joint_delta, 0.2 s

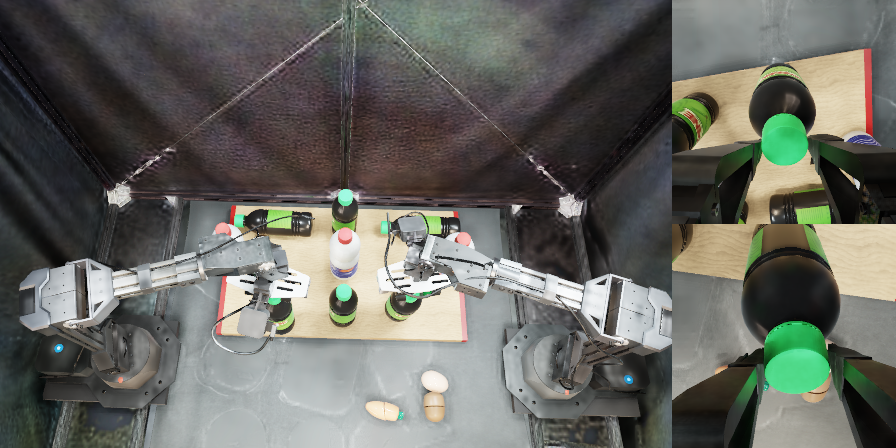R joints -18 -3 5 0 88 62, 104 -136 226, -1 1 -100, 17 -99 -1, 31. L joints 16 -1 5 1 89 116, 104 136 219, -1 3 -100, 17 99 3, 30. Camera -212 6 1238, 42 1 -91, 2 -100 0

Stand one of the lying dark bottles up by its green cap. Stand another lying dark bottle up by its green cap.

R496505512495484578494 L525505497499486444494
